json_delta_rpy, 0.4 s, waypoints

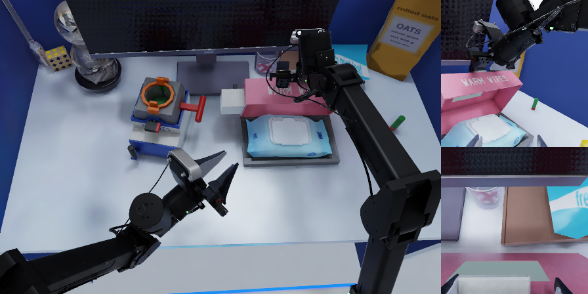R 554 -228 188, 69 -6 -72, -6 -100 3, 70. L 297 -24 232, 62 -77 16, -78 -56 28, 41. Camera 7 20 851, 46 -5 -89, -6 -100 2

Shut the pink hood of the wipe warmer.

{"right": {"position": {"x": 1.0, "y": 7.4, "z": -1.4}, "rotation": {"roll": 1.6, "pitch": -0.2, "yaw": 1.5}, "grip": 0.53}, "left": {"position": {"x": 0.0, "y": 0.0, "z": 0.2}, "grip": 0.48}}
